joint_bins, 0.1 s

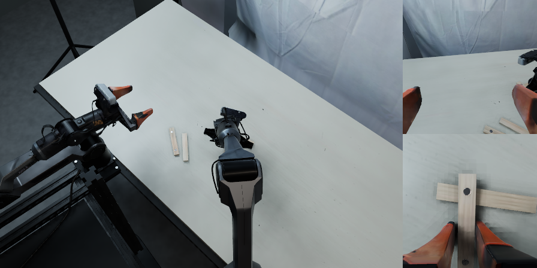R joints 47 127 -84 -12 36 35, 347 29 15, 30 12 -95, 37 -93 1, 18. L joints -2 1 0 0 14 0, 181 272 202, 98 -14 -17, -15 -99 -2, 100. Camera -161 -305 1074, 38 35 -86, 68 -73 0

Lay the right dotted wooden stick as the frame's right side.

127 122 129 128 131 128 10 128 128 128 128 128 128 255
